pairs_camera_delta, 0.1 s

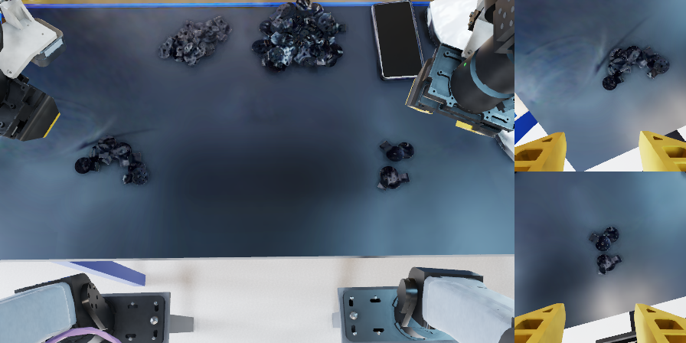R 230 -76 557, 0 16 99, 92 38 -6, 43. L -289 -80 566, 5 11 99, 86 51 -10, 44. Camera 701, -3 -32 -95

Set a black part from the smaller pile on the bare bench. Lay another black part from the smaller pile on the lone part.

R: position x=-9 y=+32 z=+62 rotation rx=-5.2 ry=+6.4 rz=+24.4 grip=-1 | L: position x=-3 y=+25 z=+72 rotation rx=-6.6 ry=+4.2 rz=+29.4 grip=-1
